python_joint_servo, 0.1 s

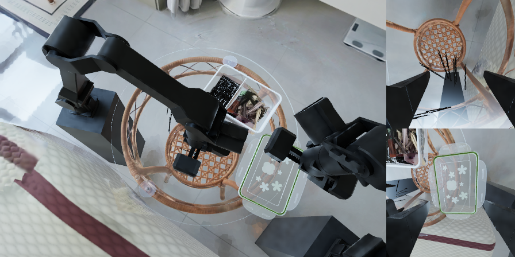R joints -15 76 60 -65 -2 63, 104 -176 130, 4 16 -99, 1 -99 -16, 86. L joints -9 114 77 -54 0 1, 60 52 22, 1 2 -100, -99 -15 -1, 86. Camera -114 -41 721, 29 17 -94, 51 -86 0
right.servo_j([-0.259, 1.332, 1.054, -1.136, -0.034, 1.107])
right.gripper.move(0.086)
left.servo_j([-0.149, 1.984, 1.344, -0.949, -0.008, 0.013])
left.gripper.move(0.086)

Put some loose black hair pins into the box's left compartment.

left.servo_j([-0.149, 1.982, 1.342, -0.946, -0.008, 0.013])
left.gripper.move(0.052)
